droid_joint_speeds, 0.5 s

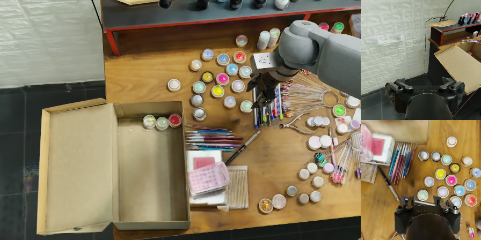R joints -150 -46 88 84 38 -23 -53, 502 -213 60, 0 24 -97, 100 0 0, 50. L joints 135 -41 -113 -91 -39 22 75, 296 595 266, 72 -37 -59, -46 -89 -1, 102. Camera 94 63 1201, 32 -6 -95, -18 -98 0

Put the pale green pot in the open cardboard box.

[0.01, -0.04, -0.08, -0.01, 0.06, 0.03, 0.07, 0.52, 0.00, 0.00, 0.00, 0.00, 0.00, 0.00, 0.00, 0.00]
